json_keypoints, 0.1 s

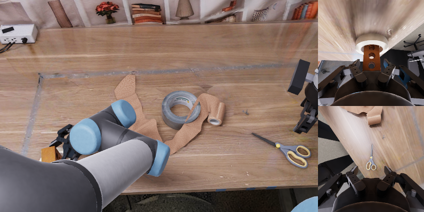R 399 -340 194, 0 1 -100, 85 -53 -1, 85. L 383 373 69, -14 80 -59, -99 -17 0, 77. Camera 25 84 891, 54 -4 -84, -8 -100 0
{"right": {"points": [399.3, -340.4, 313.7, 354.4, -312.0, 194.0, 443.6, -367.1, 193.5]}, "left": {"points": [400.1, 277.8, 140.0, 335.4, 365.0, 69.4, 431.4, 381.8, 69.4]}}

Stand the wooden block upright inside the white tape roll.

{"right": {"points": [399.2, -340.6, 313.7, 354.3, -312.1, 194.0, 443.6, -367.3, 193.4]}, "left": {"points": [402.4, 262.6, 155.0, 337.4, 349.6, 84.2, 434.2, 366.5, 84.2]}}
